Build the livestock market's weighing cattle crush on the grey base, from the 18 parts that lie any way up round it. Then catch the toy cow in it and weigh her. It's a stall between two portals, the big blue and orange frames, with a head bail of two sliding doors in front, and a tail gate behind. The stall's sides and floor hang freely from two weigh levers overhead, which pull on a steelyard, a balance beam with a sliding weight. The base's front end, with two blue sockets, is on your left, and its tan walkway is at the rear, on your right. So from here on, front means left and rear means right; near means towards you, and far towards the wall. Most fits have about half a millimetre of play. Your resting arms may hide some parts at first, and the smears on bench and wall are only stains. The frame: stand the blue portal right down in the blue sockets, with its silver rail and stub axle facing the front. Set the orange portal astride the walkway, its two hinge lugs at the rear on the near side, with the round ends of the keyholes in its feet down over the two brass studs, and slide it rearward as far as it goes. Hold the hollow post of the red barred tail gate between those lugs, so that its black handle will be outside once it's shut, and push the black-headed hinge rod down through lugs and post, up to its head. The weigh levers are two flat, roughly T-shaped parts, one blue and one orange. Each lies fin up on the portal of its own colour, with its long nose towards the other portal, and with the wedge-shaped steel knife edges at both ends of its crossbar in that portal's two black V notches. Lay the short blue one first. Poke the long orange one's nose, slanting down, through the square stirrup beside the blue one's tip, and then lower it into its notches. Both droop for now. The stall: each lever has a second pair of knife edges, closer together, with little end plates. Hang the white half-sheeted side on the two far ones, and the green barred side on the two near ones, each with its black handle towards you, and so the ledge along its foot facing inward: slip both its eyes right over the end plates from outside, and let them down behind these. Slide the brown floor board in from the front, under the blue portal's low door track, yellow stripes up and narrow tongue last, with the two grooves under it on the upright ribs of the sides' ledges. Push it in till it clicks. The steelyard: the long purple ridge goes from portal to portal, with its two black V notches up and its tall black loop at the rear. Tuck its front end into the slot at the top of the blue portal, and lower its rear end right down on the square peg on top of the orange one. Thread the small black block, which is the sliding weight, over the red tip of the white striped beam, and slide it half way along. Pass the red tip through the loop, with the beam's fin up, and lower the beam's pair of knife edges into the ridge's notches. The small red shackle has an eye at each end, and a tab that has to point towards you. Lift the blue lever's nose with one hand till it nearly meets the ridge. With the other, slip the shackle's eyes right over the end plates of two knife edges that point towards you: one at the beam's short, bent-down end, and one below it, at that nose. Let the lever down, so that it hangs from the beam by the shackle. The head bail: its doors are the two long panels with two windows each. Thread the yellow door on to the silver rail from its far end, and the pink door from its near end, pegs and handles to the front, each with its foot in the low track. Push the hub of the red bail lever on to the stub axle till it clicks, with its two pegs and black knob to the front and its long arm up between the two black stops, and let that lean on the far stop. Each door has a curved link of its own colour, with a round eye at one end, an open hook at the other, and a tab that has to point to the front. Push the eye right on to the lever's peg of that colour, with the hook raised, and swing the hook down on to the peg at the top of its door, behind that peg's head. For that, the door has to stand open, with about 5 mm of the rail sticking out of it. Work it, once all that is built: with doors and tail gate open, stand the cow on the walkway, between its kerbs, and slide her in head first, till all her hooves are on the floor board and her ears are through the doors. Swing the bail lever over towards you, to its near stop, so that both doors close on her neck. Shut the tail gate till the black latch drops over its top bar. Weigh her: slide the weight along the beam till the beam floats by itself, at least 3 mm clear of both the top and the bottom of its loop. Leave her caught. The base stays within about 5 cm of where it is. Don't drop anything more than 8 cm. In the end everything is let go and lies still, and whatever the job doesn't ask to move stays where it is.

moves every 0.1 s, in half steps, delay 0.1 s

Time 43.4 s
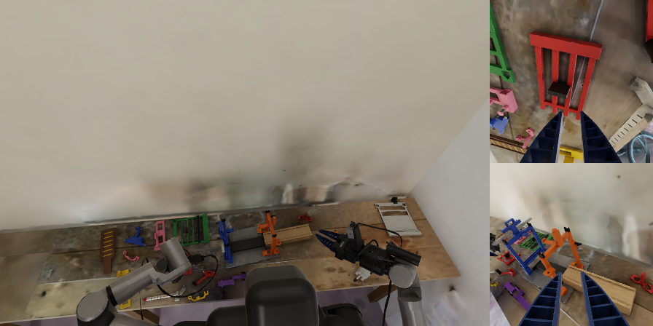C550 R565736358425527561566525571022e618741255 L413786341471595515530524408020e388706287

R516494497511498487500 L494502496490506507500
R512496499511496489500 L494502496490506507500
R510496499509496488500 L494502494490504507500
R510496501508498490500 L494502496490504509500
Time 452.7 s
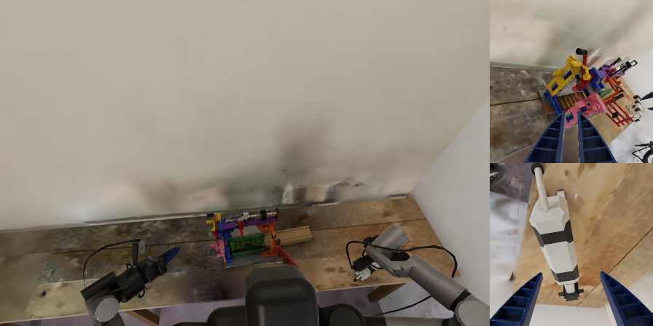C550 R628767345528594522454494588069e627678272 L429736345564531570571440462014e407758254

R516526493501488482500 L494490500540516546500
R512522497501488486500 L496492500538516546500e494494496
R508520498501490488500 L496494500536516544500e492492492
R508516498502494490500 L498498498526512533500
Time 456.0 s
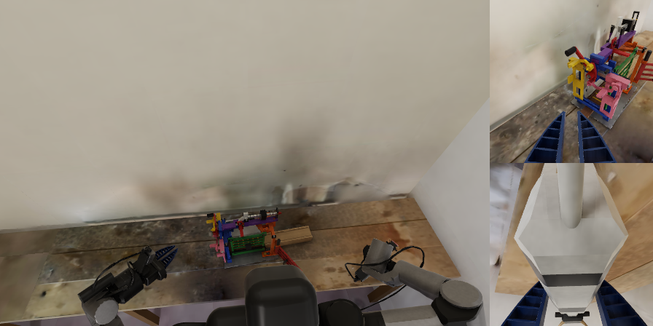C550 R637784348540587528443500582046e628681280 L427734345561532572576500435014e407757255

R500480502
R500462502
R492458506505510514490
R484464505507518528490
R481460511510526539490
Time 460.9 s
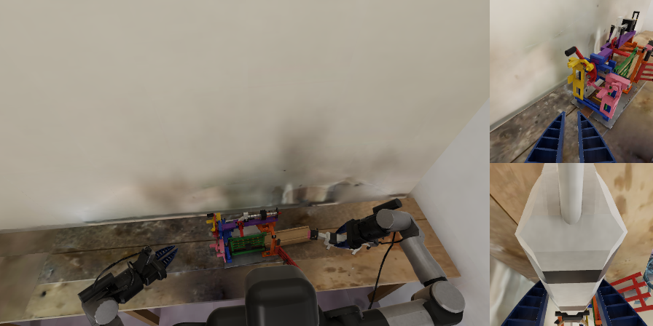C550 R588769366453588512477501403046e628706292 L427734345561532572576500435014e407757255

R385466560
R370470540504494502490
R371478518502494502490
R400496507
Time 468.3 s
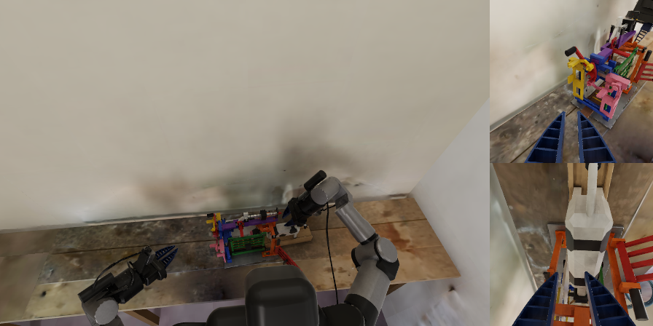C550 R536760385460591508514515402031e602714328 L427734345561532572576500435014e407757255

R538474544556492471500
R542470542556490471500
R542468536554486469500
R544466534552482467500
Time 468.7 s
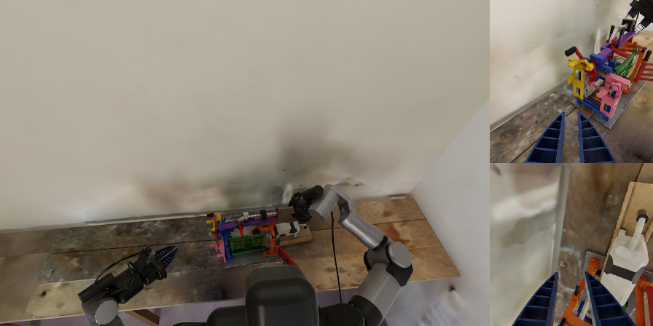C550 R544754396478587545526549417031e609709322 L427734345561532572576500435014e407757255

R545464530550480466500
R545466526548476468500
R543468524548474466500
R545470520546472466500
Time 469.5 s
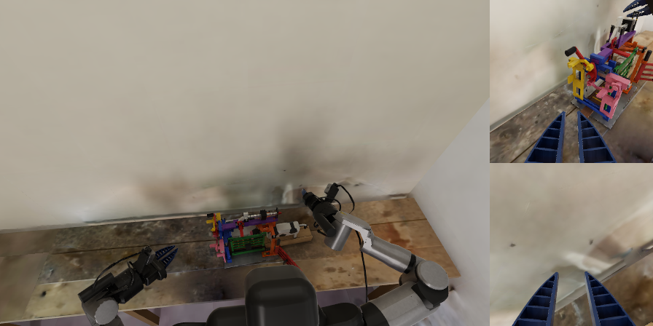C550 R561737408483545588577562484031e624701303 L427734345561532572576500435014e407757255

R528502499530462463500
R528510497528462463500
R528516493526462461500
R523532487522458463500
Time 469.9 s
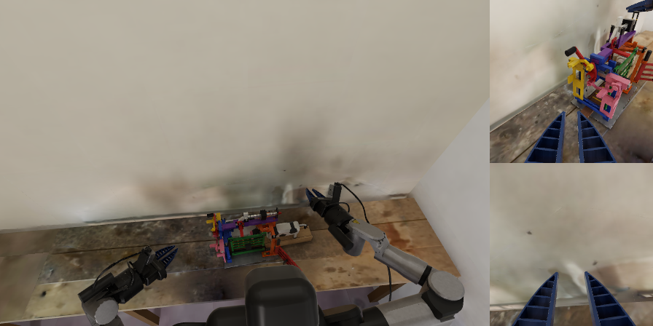C550 R565736408465529589590538523031e628697293 L427734345561532572576500435014e407757255

R519536485520458465500
R517546483514458467500
R511550479511458471500
R509554474507458472500
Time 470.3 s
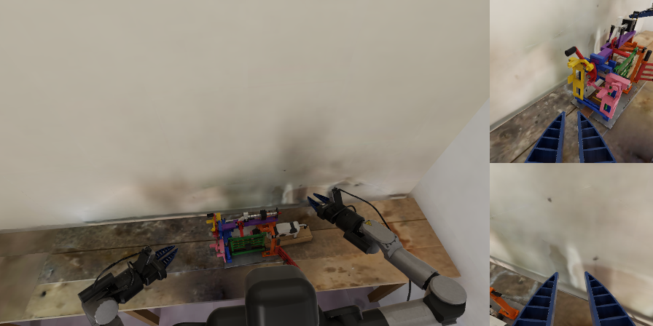C550 R566743404444529578582509556031e629699290 L427734345561532572576500435014e407757255

R505558470503458474500
R506558466501458478500
R504558462497456482500
R504558458493458486500
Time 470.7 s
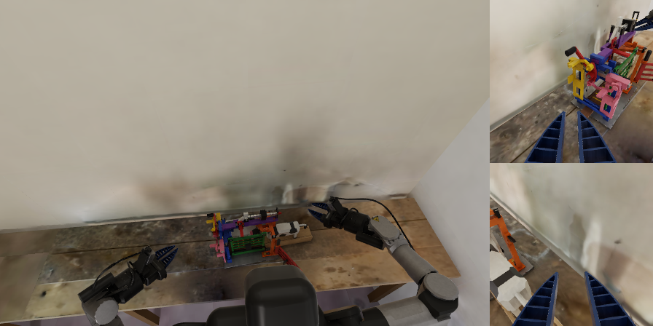C550 R567756396427539557559494580031e628705294 L427734345561532572576500435014e407757255

R504552456491460488500
R504544452488460491500
R504536454486462497500
R491536480492480500500
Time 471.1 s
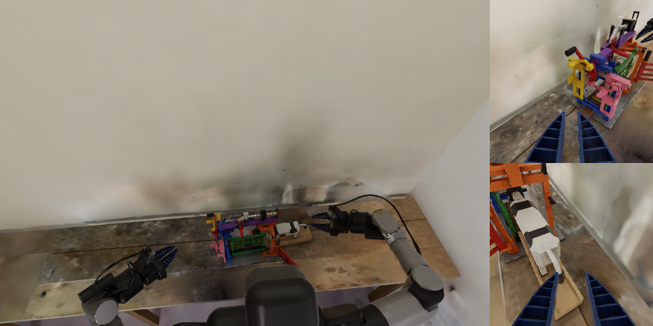C550 R568767385417549528531498595031e625711301 L427734345561532572576500435014e407757255

R476538503498494500500
R482524501
R494508502
hold
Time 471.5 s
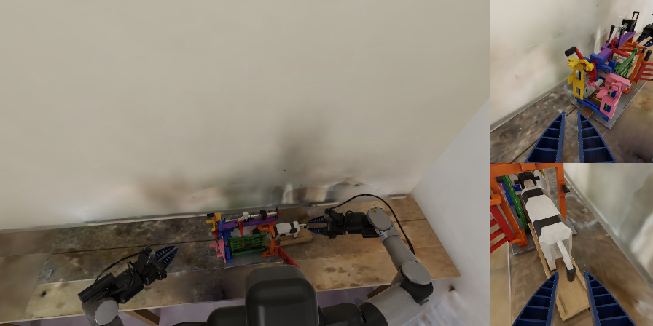C550 R565772384416549522525500597031e621716306 L427734345561532572576500435014e407757255

hold
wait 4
R492512500
R482522501
R476526501498502500500
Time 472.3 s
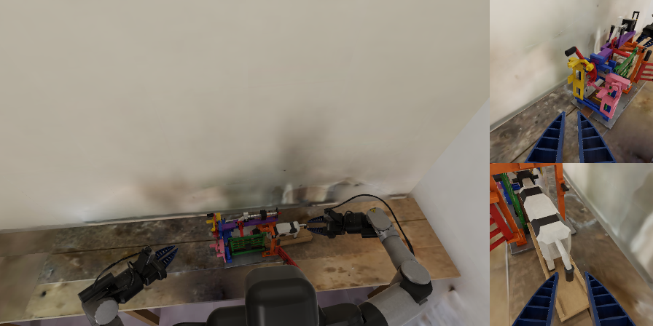C550 R564774384416549522525500597031e621716306 L427734345561532572576500435014e407757255

R476526501
R484516499
R494504498
hold
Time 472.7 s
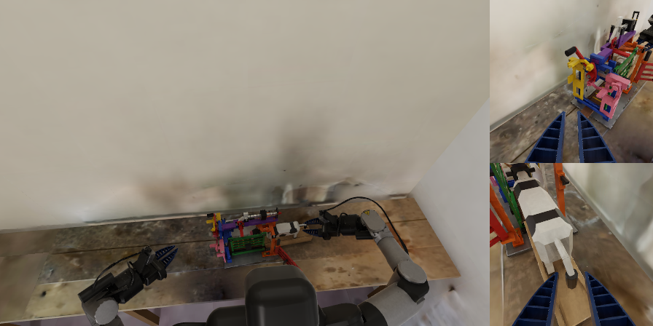C550 R561778384416550522526500597031e620719307 L427734345561532572576500435014e407757255

hold
R500500500500500500478
R500500500500500500478
R500498500500500500489
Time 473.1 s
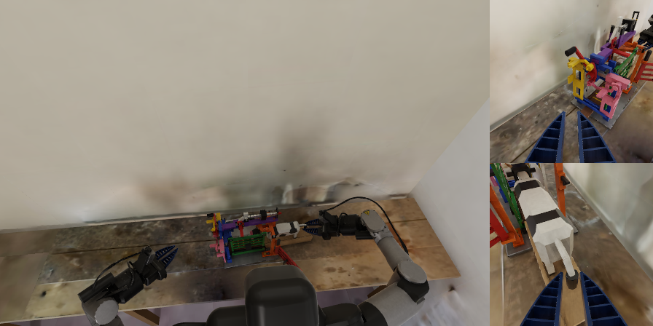C550 R560778384416550522526500597016e620719307 L427734345561532572576500435014e407757255

hold
hold
hold
R500500500500500500504
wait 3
R488500497500498502500
R478498495500498504500
R470498495502496506500
R468498492502496506500
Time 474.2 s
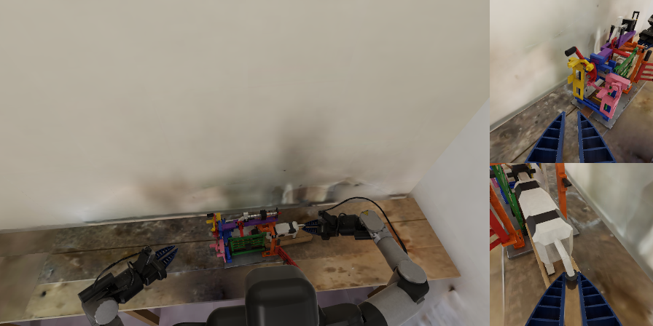C550 R558778384415549522525500597013e620719307 L427734345561532572576500435014e407757255

R468498494502496506500
R468498494502496506500
R468498494500496506500
R470498493500496506500
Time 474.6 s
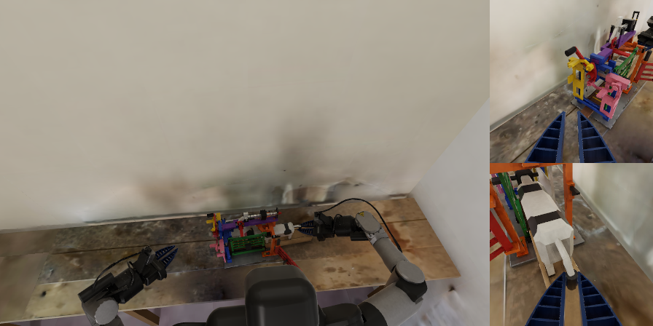C550 R553778383413546520523500597013e619721307 L427734345561532572576500435014e407757255

R468498492502496506500
R468498494502496506500
R478498495
R490500498
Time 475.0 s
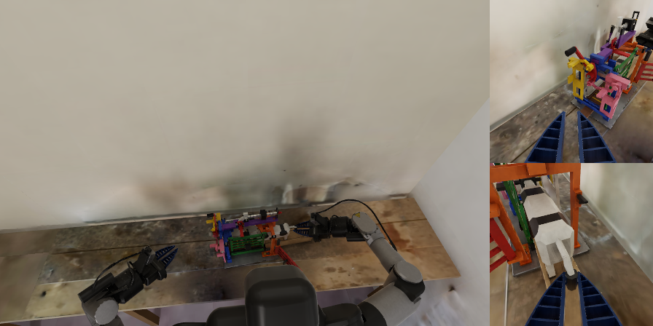C550 R548777382412543519521500598013e619722307 L427734345561532572576500435014e407757255

R494500498
R494500498
R496500498
R496500498
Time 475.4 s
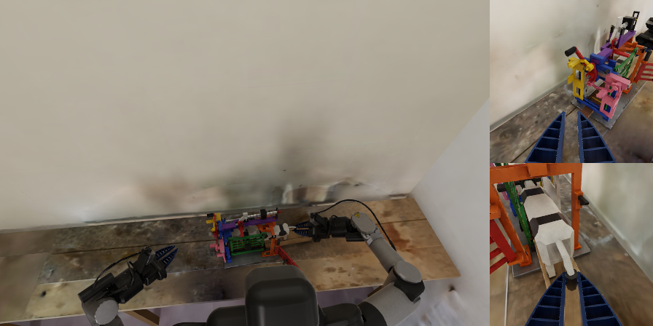C550 R548777382411542519521500598013e618722308 L427734345561532572576500435014e407757255

R496500498
hold
R486500497500498502500
R476500497500496504500
R470500495502496506500
R472500495502496506500
R474500495
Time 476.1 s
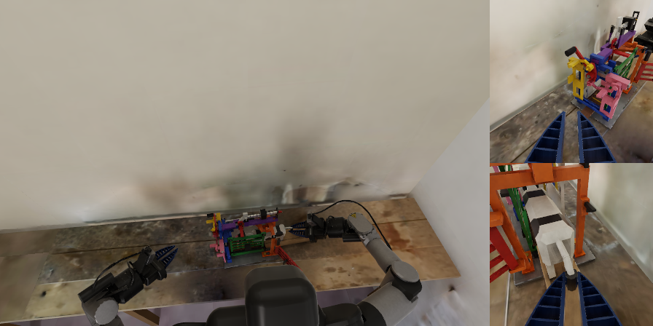C550 R543777381410539517518500598013e617724308 L427734345561532572576500435014e407757255

R472498495500496504500
R472498495500496504500
R472500495502496506500
R484500497
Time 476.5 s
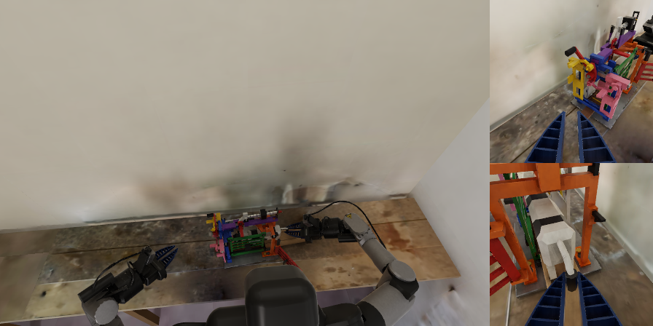C550 R538777380408536515516500599013e616726309 L427734345561532572576500435014e407757255

R494500500
hold
hold
R490502499
R480500497500498504500
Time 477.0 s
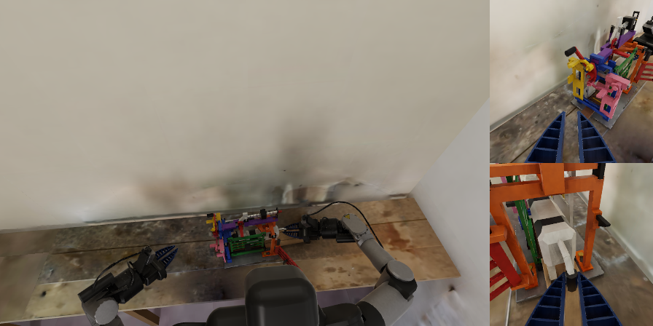C550 R536777380407535514516500599013e615727310 L427734345561532572576500435014e407757255

R472500495500496504500
R472500495500496504500
R472500495502496504500
R472500495502496506500
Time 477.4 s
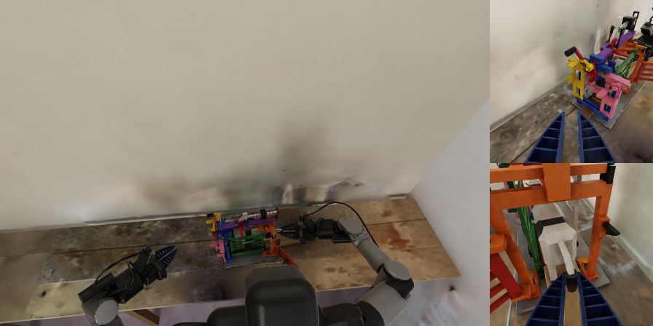C550 R531777379406532512513501599013e613729311 L427734345561532572576500435014e407757255

R472500495500496506500
R472500497500498504500
R484500497
R494500498
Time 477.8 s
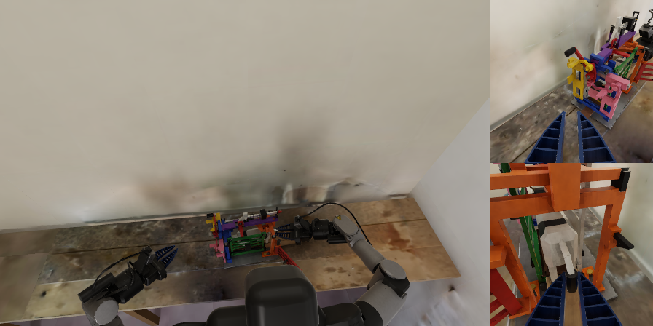C550 R526777378405529511511501599013e612731312 L427734345561532572576500435014e407757255

hold
hold
R490500499500498502500
R480500497500496504500
R474500497502496506500
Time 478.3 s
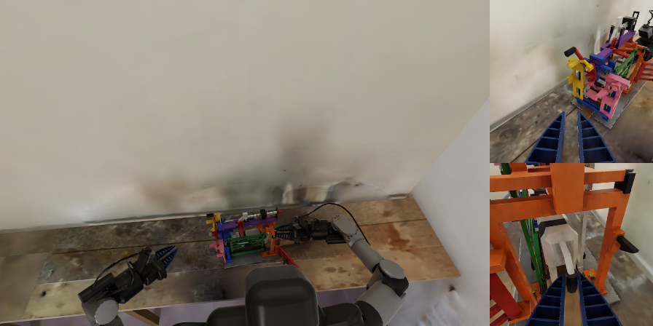C550 R524777378405528510510501599013e611732312 L427734345561532572576500435014e407757255

R474500497
R474500497500498504500
R474498495500496506500
R474500495500496506500
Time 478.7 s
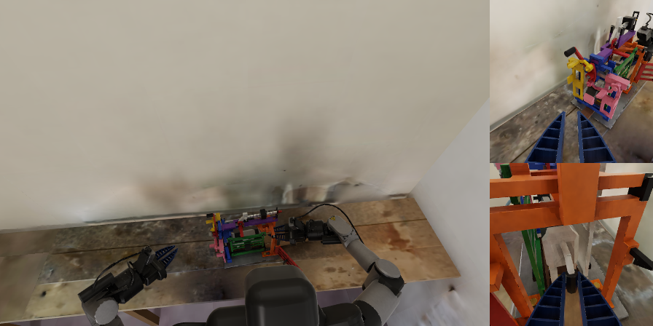C550 R519777377403525508508500600013e608734313 L427734345561532572576500435014e407757255

R474500497500498504500
R474498497500496504500
R472498497502496504500
R484500499
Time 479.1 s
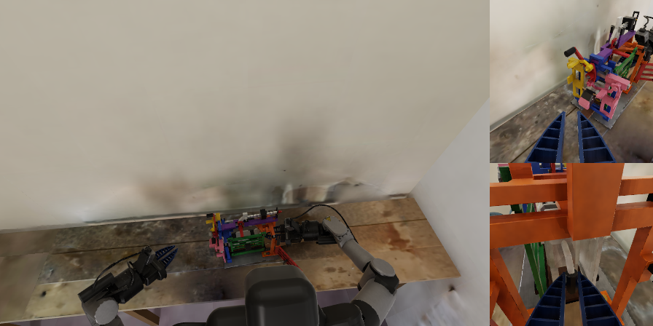C550 R513777376402521505505501600013e606736315 L427734345561532572576500435014e407757255

R496500502
hold
hold
R502502502500500500514
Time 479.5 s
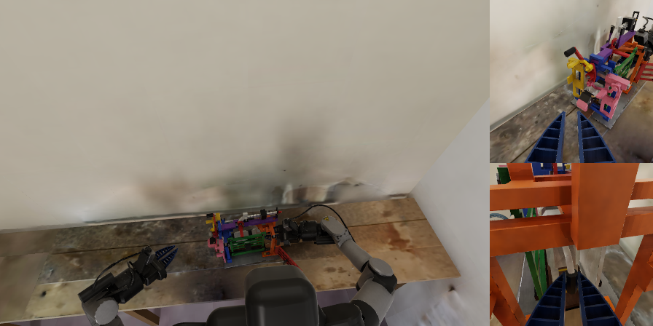C550 R512777375402521505505500600013e605737315 L427734345561532572576500435014e407757255

R502502502500500500512
R502502502500502500507
hold
hold
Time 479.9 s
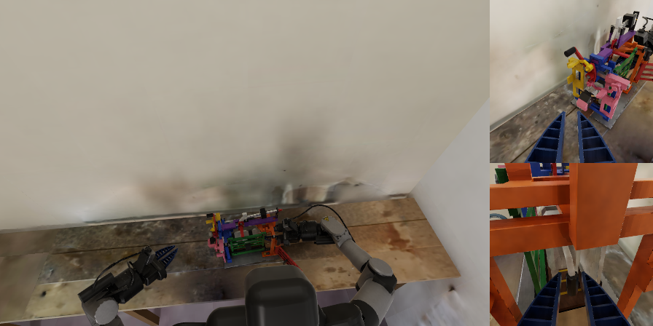C550 R512777376402520505505500600024e605737315 L427734345561532572576500435014e407757255

hold
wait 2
R508498500
R518496499
R534492498
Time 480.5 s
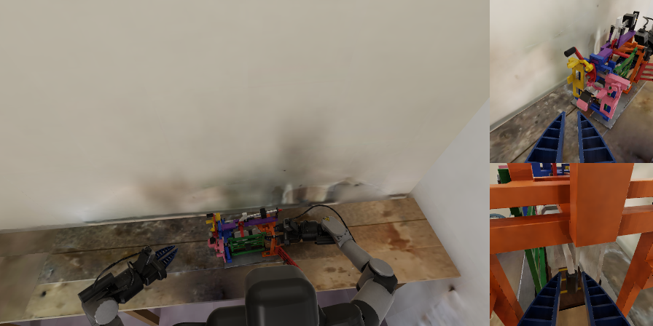C550 R513776376402520505505500600024e605736315 L427734345561532572576500435014e407757255

R546492498
R554492501
R556492501
R550492501
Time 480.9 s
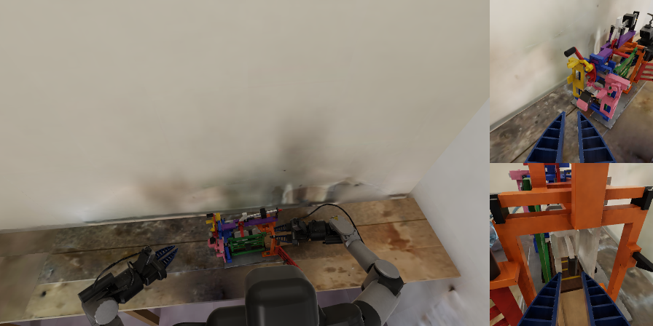C550 R522774375402520505505500600024e609734313 L427734345561532572576500435014e407757255

R544492500
R524496499
R508502500
hold
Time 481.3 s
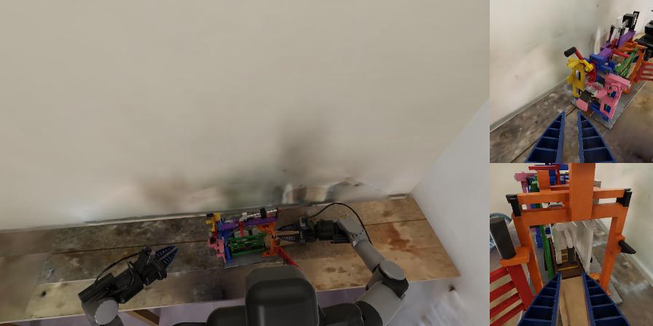C550 R529773375402520505505500600024e611732311 L427734345561532572576500435014e407757255

hold
hold
R504496500500504500500 L512480499500500500516
R506492498498508498500 L524462497500500500516
R512482495498510496500 L533428514504498500509
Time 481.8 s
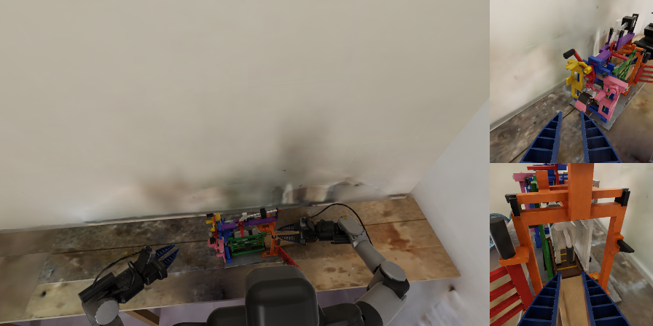C550 R529773375402521507508501600024e612732310 L429732345561532572577499436025e406756256

R516476493500510496500 L538406532504494498500
R522472493500512498500 L521402557511476489500
R524468491498514498500 L502404574517458477500
R531464488498514496500 L498410582517460477500
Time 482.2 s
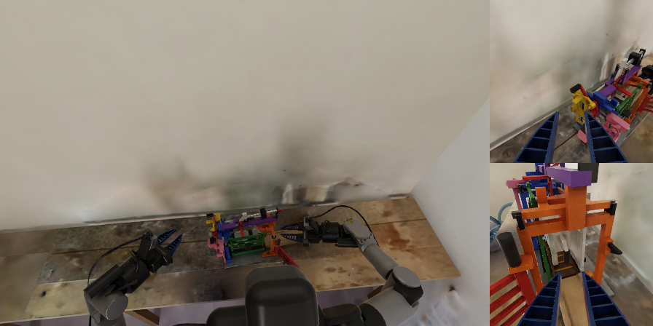C550 R533767375404523516517501599024e619726304 L433713354552524582585494448029e400751263

R533460484498514496500 L502412588515466479500
R535458484498512496500 L517416591515472481500
R537460482498512496500 L536420590515476485500
R537462484498512496500 L552432583513480487500
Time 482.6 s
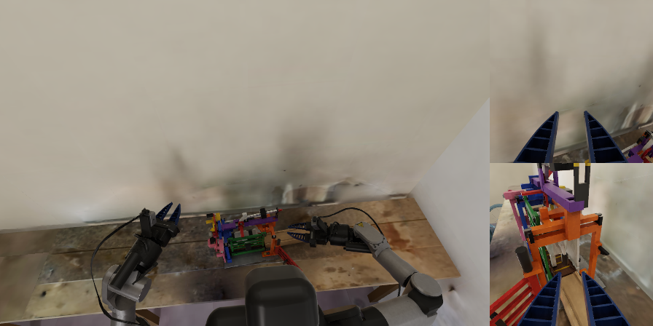C550 R540758372407525526527502596024e626716295 L433696373530507595594482471029e398746276

R533468482498510496500e518454457 L562440573513482487500
R527472483500510496500e514462463 L575452562513484487500
R525476485500508498500 L583456554513486487500
R521482487498506498500 L592466543515486485500e571490598
